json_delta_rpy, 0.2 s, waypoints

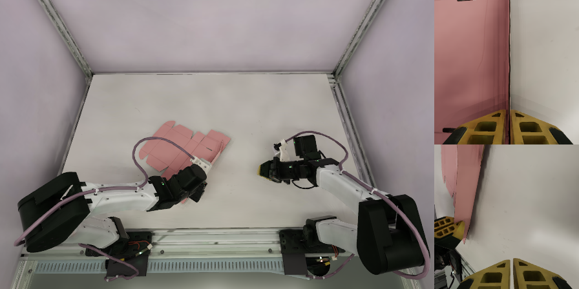R 215 -154 68, 20 74 -64, -1 -65 -76, 0. L 203 57 35, 52 -33 -79, -56 -83 -2, 1. Camera -112 -3 852, 49 -1 -87, -1 -100 0

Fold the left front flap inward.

{"right": {"position": {"x": 0.2, "y": 0.0, "z": 0.1}, "rotation": {"roll": 0.0, "pitch": -0.1, "yaw": 0.0}}, "left": {"position": {"x": -1.4, "y": -8.1, "z": -5.2}, "rotation": {"roll": -1.3, "pitch": -0.1, "yaw": -14.9}, "grip": 0.00}}
